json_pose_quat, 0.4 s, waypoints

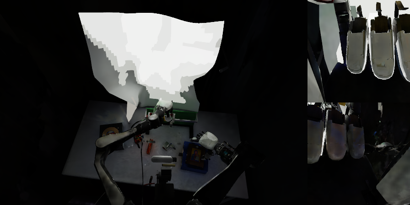R 310 -235 187, -18 70 -69, -83 -49 -28, 96, tips 38 133 71, 41 7 80, 26 76 7, 41 75 -8, 54 72 -21. L 521 -85 213, -10 -79 -61, 99 -13 1, 36, tips 45 -101 68, 44 -39 71, 25 -71 7, 30 -78 -18, 50 -69 -22. Camera -93 22 1288, 56 0 -83, -2 -100 -2
{"right": {"position": [0.310, -0.235, 0.187], "rotation": [0.298, -0.824, 0.408, 0.257], "gripper": 0.096, "thumb": [0.038, 0.133, 0.071], "index": [0.041, 0.007, 0.080], "middle": [0.026, 0.076, 0.007], "ring": [0.041, 0.075, -0.008], "little": [0.054, 0.072, -0.021]}, "left": {"position": [0.521, -0.085, 0.213], "rotation": [0.293, 0.676, 0.589, -0.331], "gripper": 0.036, "thumb": [0.045, -0.101, 0.068], "index": [0.044, -0.039, 0.071], "middle": [0.025, -0.071, 0.007], "ring": [0.030, -0.078, -0.018], "little": [0.050, -0.069, -0.022]}}

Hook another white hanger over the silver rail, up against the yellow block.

{"left": {"position": [0.522, -0.082, 0.201], "rotation": [0.292, 0.674, 0.593, -0.330], "gripper": 0.000, "index": [0.044, -0.039, 0.072]}}
